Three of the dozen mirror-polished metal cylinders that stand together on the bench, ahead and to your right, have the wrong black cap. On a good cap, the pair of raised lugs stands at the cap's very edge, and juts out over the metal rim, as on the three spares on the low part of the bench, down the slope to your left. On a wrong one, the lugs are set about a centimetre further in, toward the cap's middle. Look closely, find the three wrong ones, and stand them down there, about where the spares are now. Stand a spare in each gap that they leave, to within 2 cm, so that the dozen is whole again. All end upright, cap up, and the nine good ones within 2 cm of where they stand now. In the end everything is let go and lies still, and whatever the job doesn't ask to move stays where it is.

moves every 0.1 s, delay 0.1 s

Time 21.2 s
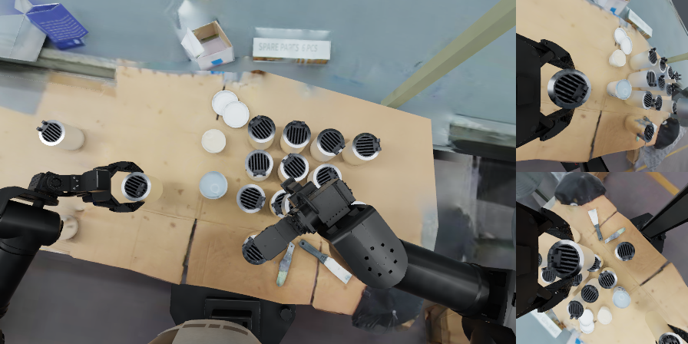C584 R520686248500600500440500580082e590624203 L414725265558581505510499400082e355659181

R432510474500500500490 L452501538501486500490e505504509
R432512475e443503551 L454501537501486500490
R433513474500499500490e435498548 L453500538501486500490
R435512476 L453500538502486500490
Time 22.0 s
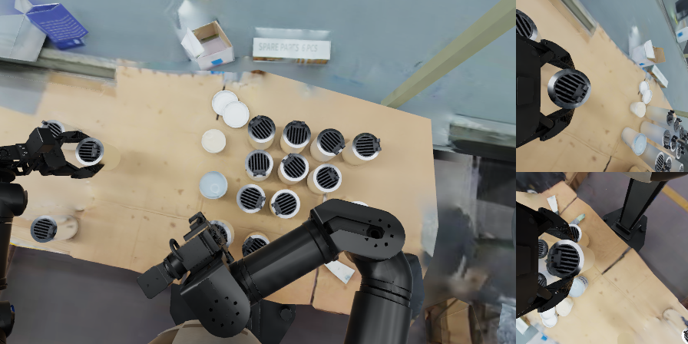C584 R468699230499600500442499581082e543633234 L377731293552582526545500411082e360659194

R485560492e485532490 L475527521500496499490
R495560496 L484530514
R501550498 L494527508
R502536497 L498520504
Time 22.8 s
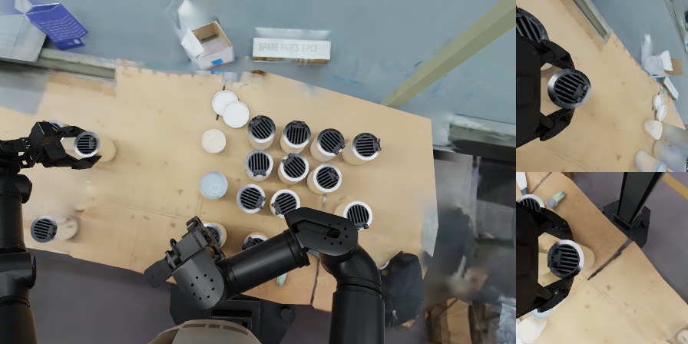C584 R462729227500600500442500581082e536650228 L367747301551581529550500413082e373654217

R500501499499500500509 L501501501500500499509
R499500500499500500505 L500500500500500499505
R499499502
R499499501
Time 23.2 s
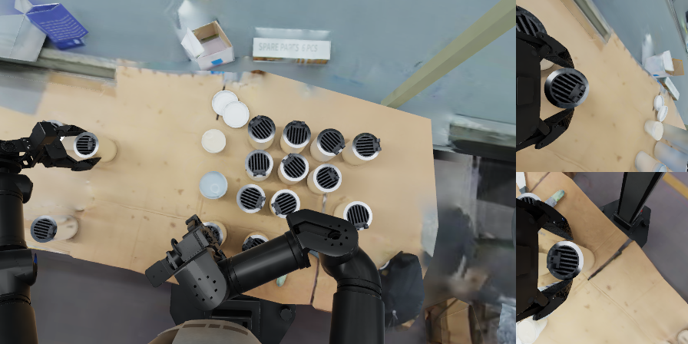C584 R463730227500600500442500581092e537652227 L367747301550581529550500413092e374653218

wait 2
R499491501 L498490499
R499484501 L495484499
R498487502 L494485499
R498478501 L492475493501499502500e473514456
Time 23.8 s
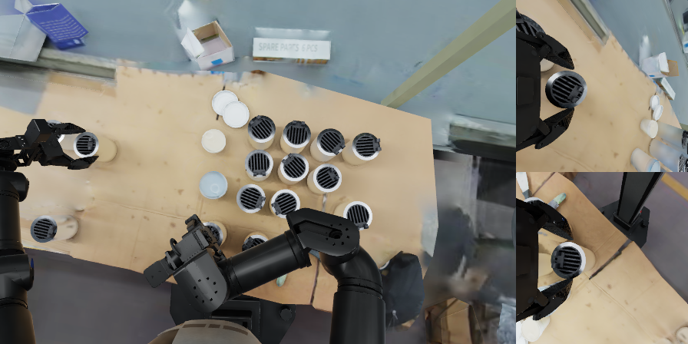C584 R463727227500600499442500582092e537651227 L367744301552581529550499413092e372654216

R499466499 L490462492500498501500
R500463501 L487462496501486501500
R505470500 L488473499501475501500
R522480495 L490486496500472500500
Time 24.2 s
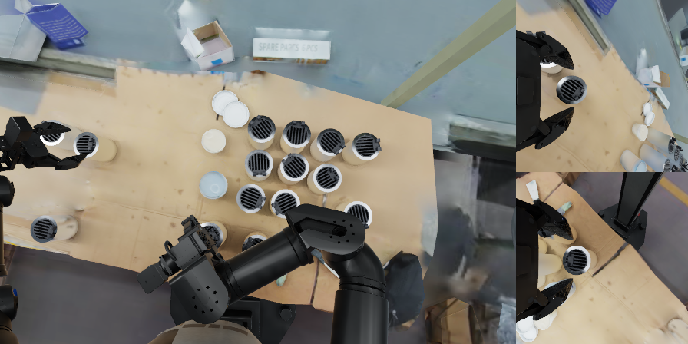C584 R463716227500600499442500581092e538644231 L363731300546581536563500422092e362659198

R537486493 L489488500501472500500
R550495489 L488492503501471500500
R555500487 L490494504501471500500
R552503487 L489495505501470499500
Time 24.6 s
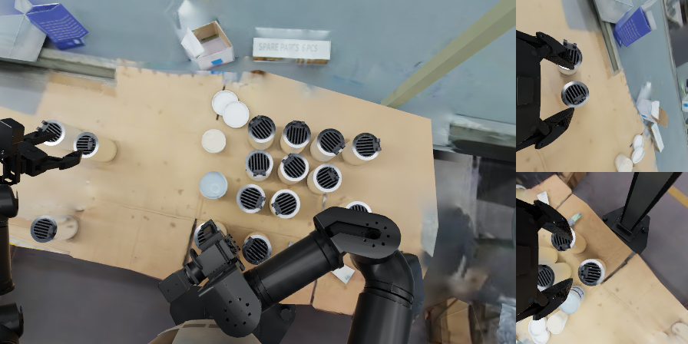C584 R479711224499600500442500582092e551640229 L357728300526582552589500454092e363665189

R547503488 L489495506501470499500
R534503491 L489495507502470499500
R524502493 L489494508502470499500
R511501497 L489496507501470498500
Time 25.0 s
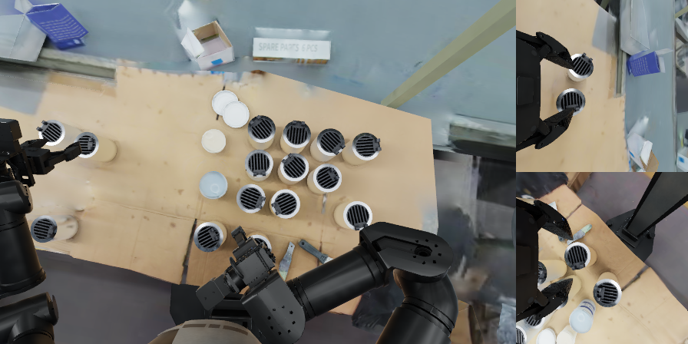C584 R495713220500600500442500581092e569638221 L351728302501582558600501496092e376673192

R503500499 L489497508502470499500
L490498508502470499500
L492501506501470497500
L491500506501470497500
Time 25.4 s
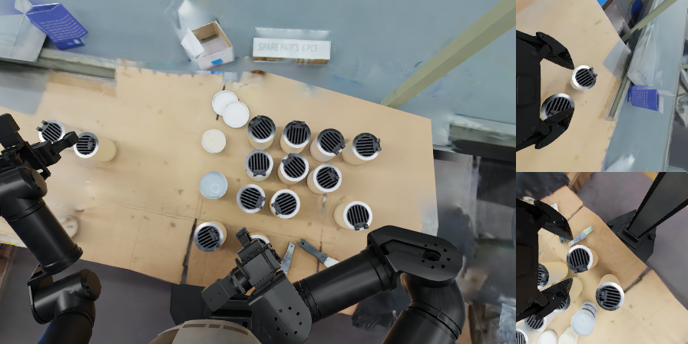C584 R497713219500600500442500581092e571637220 L345727304475581554592503539092e396677204

L492501507502470497500
L492503507502469497500
L490505506501469497500
L482505503500474499500
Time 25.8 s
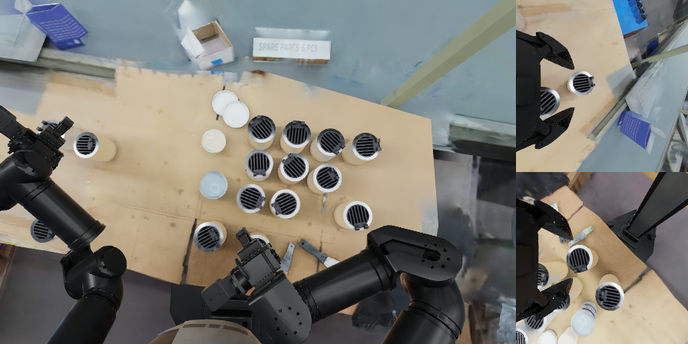C584 R497713219500600500442500581092e571637220 L341727307456580541568500573092e411671216

L482506505500481499500
L490504504500491499500
L496502501e493498501
L496500497e493502497
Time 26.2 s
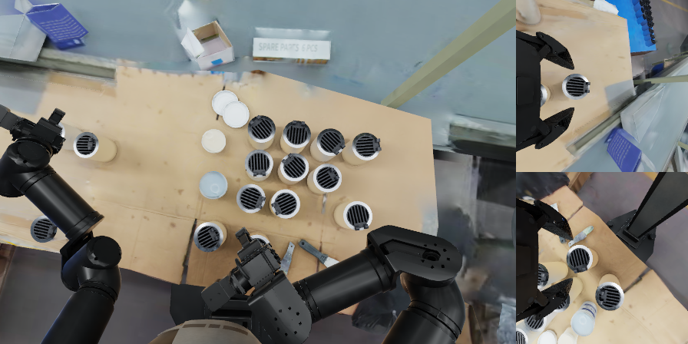C584 R497713219500600500442500581092e571637220 L336729309449581531551499586092e410667221

L496500497
L498500498
L498500498
L498500498
L498500499
L498500499
L498500499
L498500499
L498500499
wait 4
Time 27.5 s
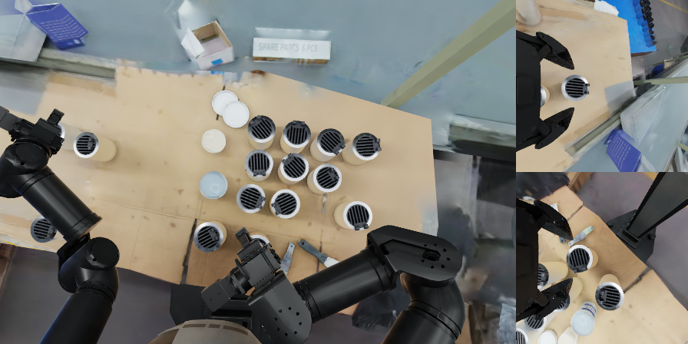C584 R497713219500600500442500581092e571637220 L335729308449581530551500586092e408668220

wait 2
R500509498 L497510501
R499517497 L494520502
R501527496 L493531502
R501531498 L493535502
R502531498 L493535502e476496499
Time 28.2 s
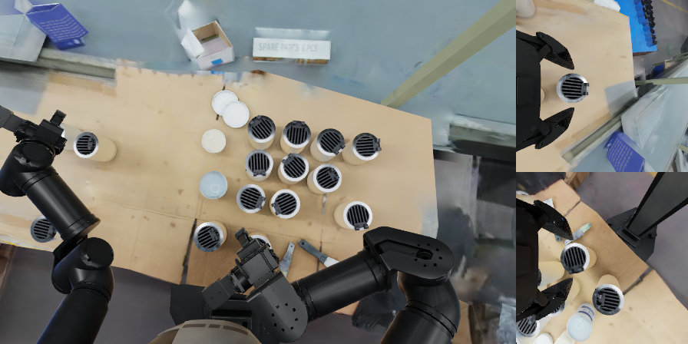C584 R496720219499600500442499581092e571641218 L332737310449580530550499587092e405667220

R502529498 L493532503e475493501
R502521499e502516489 L493522500
R502514499e502513490 L499514500
R503506499500501500470 L501504502500500499471
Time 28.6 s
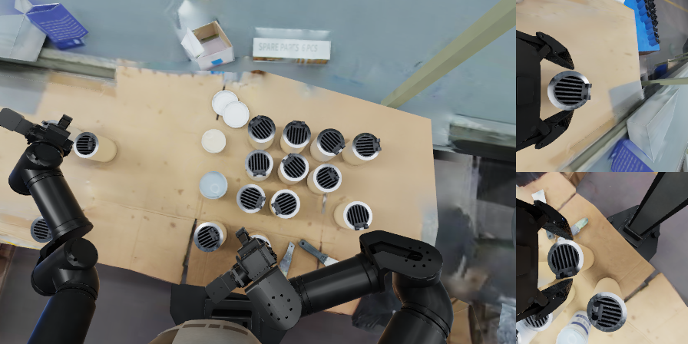C584 R496729219499600500441499581092e571646215 L330748310449581530550500586092e398665220

R503501500500501500470 L500500501500500500471
R502500501500500499475 L500498501500500500475
R501500501500500499481 L500500500500500500481
R501500501500500500481 L500499500500500500481
